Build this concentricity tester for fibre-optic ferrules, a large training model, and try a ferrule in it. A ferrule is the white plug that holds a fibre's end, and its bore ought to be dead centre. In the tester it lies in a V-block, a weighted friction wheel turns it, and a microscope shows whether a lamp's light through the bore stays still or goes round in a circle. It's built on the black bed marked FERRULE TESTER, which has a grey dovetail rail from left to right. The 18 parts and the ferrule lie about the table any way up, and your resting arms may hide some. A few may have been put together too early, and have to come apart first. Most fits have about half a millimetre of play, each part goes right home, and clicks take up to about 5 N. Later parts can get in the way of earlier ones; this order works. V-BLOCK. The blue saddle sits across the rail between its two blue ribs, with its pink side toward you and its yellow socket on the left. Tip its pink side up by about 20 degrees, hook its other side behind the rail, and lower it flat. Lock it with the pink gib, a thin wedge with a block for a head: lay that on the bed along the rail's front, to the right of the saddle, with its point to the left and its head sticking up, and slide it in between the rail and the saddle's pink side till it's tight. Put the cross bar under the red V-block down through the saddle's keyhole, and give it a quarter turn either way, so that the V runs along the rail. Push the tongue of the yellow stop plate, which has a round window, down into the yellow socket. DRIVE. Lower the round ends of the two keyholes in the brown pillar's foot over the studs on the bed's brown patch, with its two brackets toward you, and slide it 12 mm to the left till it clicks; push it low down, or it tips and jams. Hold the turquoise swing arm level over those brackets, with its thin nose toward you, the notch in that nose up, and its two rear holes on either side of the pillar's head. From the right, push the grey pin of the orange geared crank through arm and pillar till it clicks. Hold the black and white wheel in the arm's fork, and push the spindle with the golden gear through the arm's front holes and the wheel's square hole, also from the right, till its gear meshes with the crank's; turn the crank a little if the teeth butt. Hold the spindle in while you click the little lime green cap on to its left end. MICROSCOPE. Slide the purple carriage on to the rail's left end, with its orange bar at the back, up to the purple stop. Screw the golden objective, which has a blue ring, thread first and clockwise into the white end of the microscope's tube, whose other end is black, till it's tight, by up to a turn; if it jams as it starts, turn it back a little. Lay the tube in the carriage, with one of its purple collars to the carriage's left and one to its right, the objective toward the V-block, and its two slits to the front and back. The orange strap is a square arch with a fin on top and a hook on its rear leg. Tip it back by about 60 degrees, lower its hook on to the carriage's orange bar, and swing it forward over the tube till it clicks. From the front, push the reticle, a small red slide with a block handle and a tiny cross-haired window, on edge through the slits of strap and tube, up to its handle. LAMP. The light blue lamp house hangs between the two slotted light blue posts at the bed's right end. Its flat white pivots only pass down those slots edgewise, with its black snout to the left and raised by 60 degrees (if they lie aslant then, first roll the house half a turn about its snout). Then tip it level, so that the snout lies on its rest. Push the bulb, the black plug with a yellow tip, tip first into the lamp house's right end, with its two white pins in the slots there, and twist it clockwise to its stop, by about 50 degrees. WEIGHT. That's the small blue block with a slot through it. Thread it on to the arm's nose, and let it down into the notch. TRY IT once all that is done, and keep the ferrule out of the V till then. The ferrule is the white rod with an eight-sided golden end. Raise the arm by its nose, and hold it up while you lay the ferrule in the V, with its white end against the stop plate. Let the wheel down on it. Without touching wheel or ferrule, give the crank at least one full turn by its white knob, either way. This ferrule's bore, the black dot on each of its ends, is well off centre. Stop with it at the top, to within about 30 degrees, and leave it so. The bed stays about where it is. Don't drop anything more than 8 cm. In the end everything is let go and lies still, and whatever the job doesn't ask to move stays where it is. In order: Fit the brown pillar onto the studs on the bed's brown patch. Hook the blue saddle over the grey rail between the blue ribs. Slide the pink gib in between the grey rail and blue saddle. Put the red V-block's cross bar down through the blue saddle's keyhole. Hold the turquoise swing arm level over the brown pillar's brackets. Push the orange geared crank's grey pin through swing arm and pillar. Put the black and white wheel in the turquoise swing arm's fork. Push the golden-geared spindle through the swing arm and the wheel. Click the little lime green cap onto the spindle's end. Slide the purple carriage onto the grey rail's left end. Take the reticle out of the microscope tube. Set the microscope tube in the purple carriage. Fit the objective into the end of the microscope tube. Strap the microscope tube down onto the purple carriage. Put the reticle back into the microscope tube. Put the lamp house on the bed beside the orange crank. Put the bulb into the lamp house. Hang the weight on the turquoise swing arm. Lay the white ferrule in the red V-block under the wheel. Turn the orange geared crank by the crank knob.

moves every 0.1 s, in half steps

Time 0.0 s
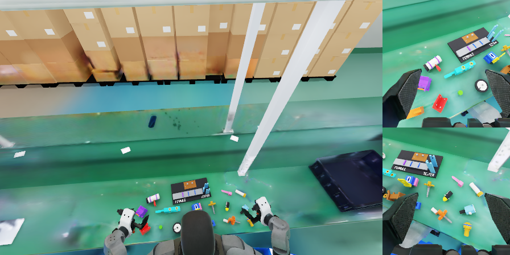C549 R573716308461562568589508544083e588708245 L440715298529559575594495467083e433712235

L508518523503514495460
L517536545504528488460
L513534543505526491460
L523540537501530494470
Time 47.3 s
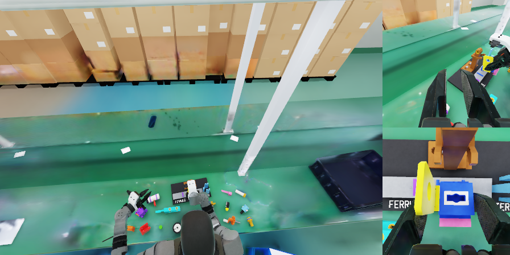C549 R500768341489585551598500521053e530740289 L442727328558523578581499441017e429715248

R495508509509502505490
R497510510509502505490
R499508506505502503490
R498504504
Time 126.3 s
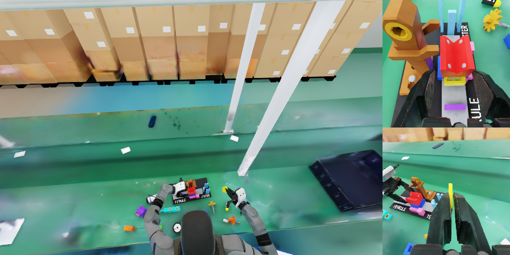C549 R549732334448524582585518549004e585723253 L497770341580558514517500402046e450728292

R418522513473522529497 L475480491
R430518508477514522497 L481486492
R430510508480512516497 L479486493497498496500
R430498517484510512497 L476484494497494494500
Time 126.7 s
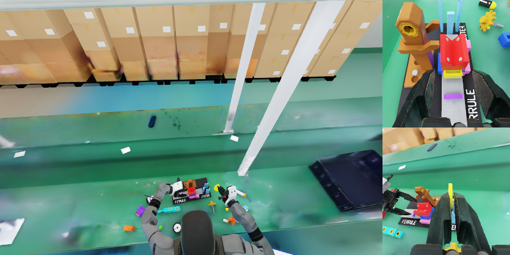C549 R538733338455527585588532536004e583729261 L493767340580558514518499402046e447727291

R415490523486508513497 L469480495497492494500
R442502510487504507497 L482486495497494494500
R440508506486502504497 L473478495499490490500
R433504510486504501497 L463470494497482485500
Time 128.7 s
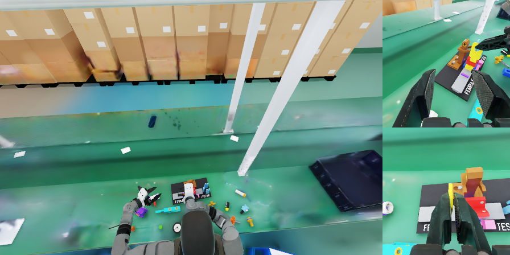C549 R491751342480555581598511517004e543739294 L452736331570528566570494429046e428710257

R486516501512496486497 L447444485514474499500
R487506500512496491497 L457448488513478500500
R485502499508496493497 L465450493513482500500e504480468
R485500499507496495497 L472456496512484502500e503494470
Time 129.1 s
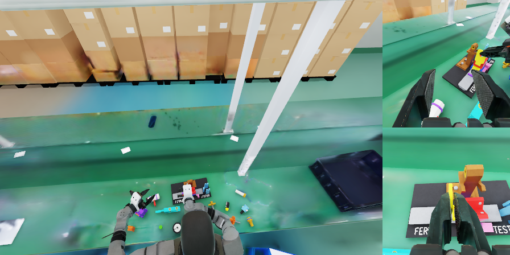C549 R491755343484554583599503516004e542740293 L444731328560524576579497438046e428703252

R484496496505496498497e486506488 L481468501508490502500
R488498498508494498497e491508486 L490486501502496505500
R493500501508494498497 L493496501
R495496504511496497497 L494502499
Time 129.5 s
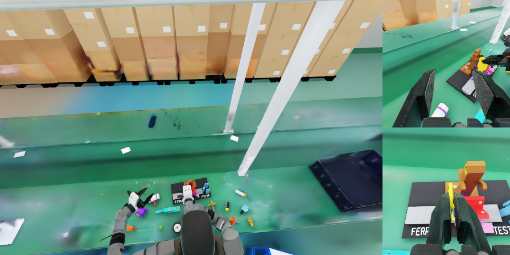C549 R492757343485553584599501517004e541741291 L443727328558522578580499440046e428703249

R493496501507496499497 L494506499
R493498496504496500497 L494506499
R493498496504494502497 L494506499
R495498497504494500497 L496504498
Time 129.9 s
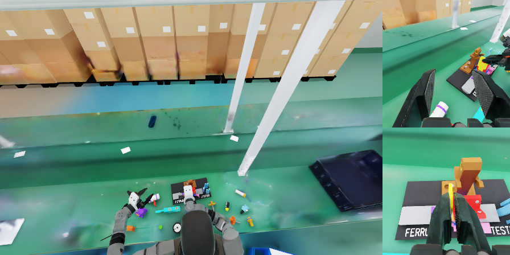C549 R493758343486553584599500516004e543742291 L443728328558523578580499441046e428703249

R493496496505494503497
R489492494505494503497
R487488495505494503497
R486486497506496501497
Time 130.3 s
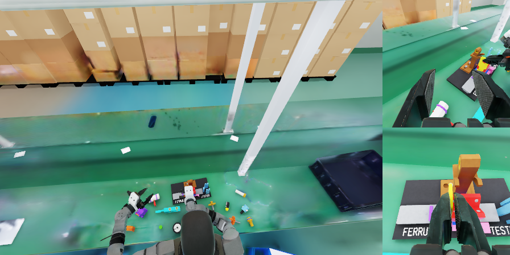C549 R494759343486552584599500517004e544742290 L443728328558523578581499441046e428703249

R486488497504496500497e491502495
R486488497504496500497
R486488497504496502497
R490490497504496502497
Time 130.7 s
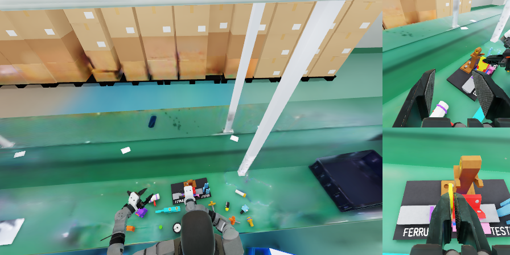C549 R493759343485552584599500517004e543742290 L443728328558523578581499441046e428703249

R490492497
R492494498
R496496498
hold
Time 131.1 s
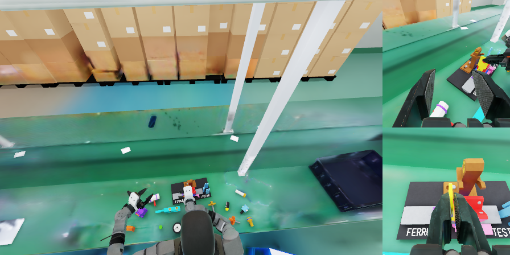C549 R492758343484551585598500518004e543742290 L443728328558523578581499441046e428703249

hold
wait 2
R504504502
R506508501
R508512502
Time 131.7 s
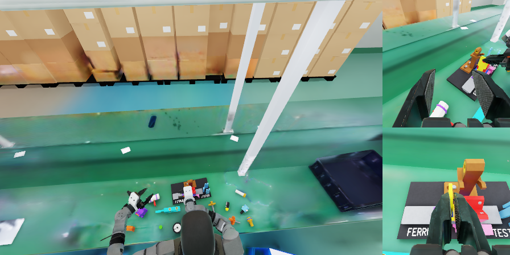C549 R492758343483550585598500519004e543742290 L443728328558523578581499441046e428703249

R511514501
R508512502
R506512501
R504508502
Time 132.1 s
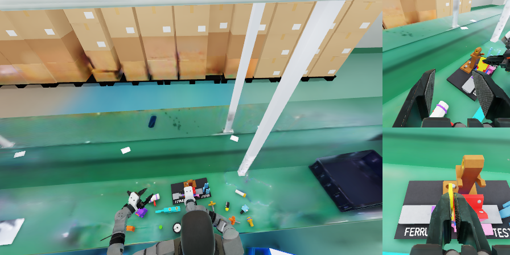C549 R493759343483550585598501519004e544743289 L443728328558523578581499441046e428703249

R504508502
R504506502
R504504500
R504504500
R504504500
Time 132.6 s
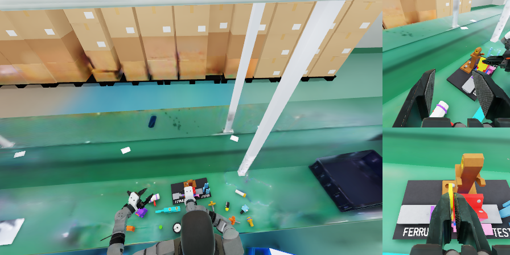C549 R493760343484550585598500519004e544743289 L443728328558523578581499441046e428703249

hold
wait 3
R500504500
R500506500
R500510500
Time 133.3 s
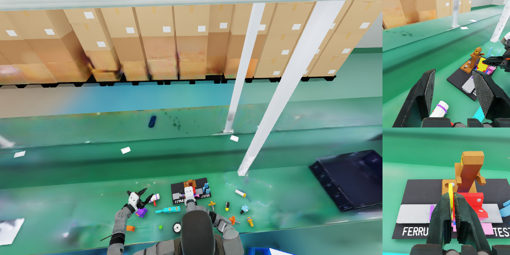C549 R493760343484550585598501519004e544743289 L443728328558523578581499441046e428703249

R502512501
R500514500
R498516499
R497516501
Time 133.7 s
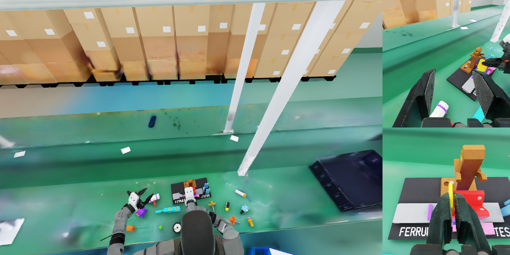C549 R494763343484551585598500518004e544743288 L443728328558523578581499441046e428703249

R497514501
R498510499
R499508497
R500510496498498499497
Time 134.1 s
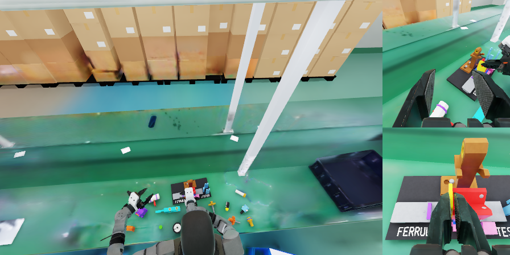C549 R494764343484550585598500518004e544743288 L443728328558523578581499441046e428703249

R502512496
R502512496
R502512496
R502510496
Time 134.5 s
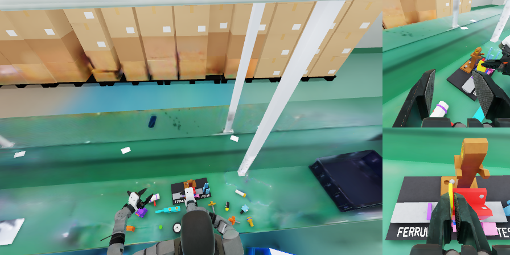C549 R494764343483550585598501519004e545743288 L443728328558523578581499441046e428703249

R502510496
R500510496
R500510496
R502510496
R502510496
R501506498
R500500500502500501497
R500498500502500501514
R500500500500500500511
R500500500500500500508
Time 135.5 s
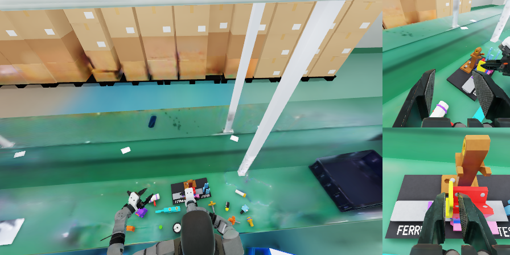C549 R494765343483550585598500520014e545744287 L443728328558523578581499441046e428703249

R501496503
R501494503
R501494503
R499494502
R499496502
R499496502
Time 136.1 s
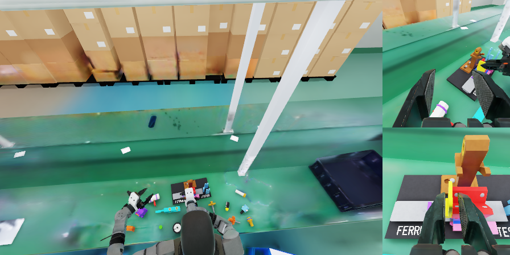C549 R494765343483550585598501519014e545744287 L443728328558524578581499441046e428703249

hold
R501494489 L499528490499510511491
R505488478 L497558480498520521491
R505492478 L497556480497518519495
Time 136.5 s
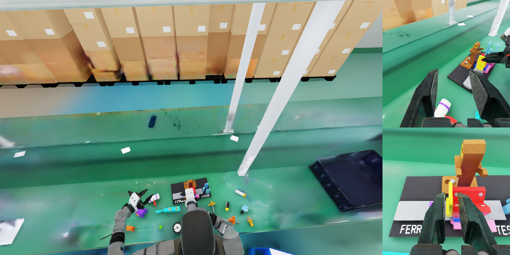C549 R494763341482549585598502519014e546744287 L443731327561527575576506436037e428705251

R504492475 L504570475490522519500
R504492472 L512580473487526520500
R503494477 L510566478489522517500
R510490481500500500500 L514576474484524517500
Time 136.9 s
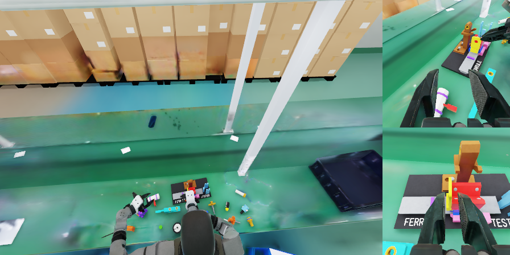C549 R495761338482548586598502519014e547745285 L444741324567536565566510426037e428710254

R517486482499500502500 L521578473483528518500
R532476488497502510500 L529584472482536520500
R544466499498502517500 L529588468477538522500
R557458503501500523500 L525576470478534520500
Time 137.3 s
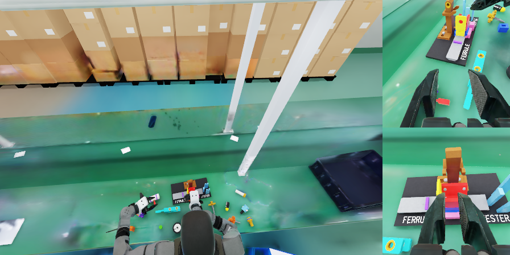C549 R501756337481548586598507517014e553744284 L449753321573549547549511413037e429716258

R563452502504496527500 L522566471481530519500
R555452500505494528500 L518554475483526516500
R558454502510490524500e574480465 L519548478485526515500
R563458505513486518500 L518544480485526515500
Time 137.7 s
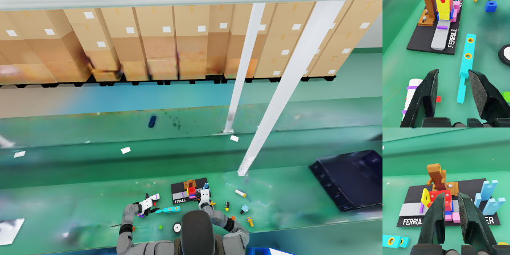C549 R512750337472542586596520522014e566741279 L452762318574559531534507406037e430719262

R571460507516484513500 L516542479485526515500
R569456512519484508500 L515540481485526515500
R571458516520484501500 L511538479485526515500
R572458518521484495500 L511536479485526515500
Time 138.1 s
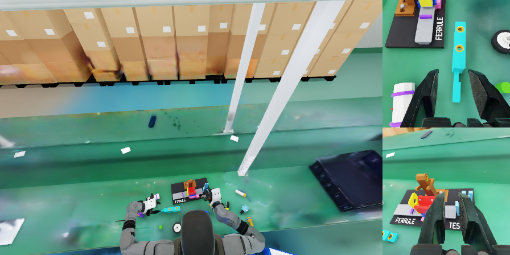C549 R525744338462533586592519534014e580732272 L454768315572568516520502402037e431721266

R573456516520484493500 L509524484491518509500
R576452516521484491500 L506514489495510504500
R574450515519484490500 L506504494
R575448509519482490500 L506502497
